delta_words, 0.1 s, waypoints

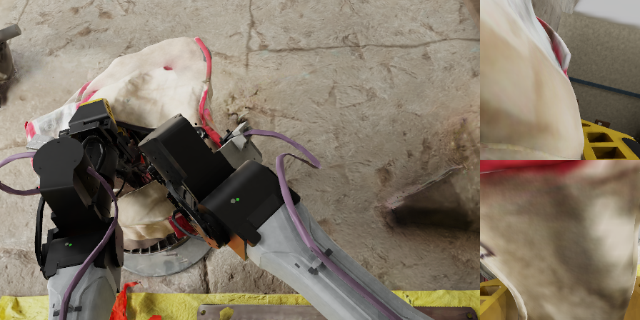R -124 618 350, -35 75 56, 56 65 -51, 56. L -240 569 449, -5 11 99, -25 -96 9, 11. Camera 907, -6 85 53, 100 8 0

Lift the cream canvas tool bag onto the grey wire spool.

R right 14 down 30 away 6 cw 5 tipright 4 close 37 L left 12 down 30 away 4 tipnear 1 ccw 4 tipright 4 close 11
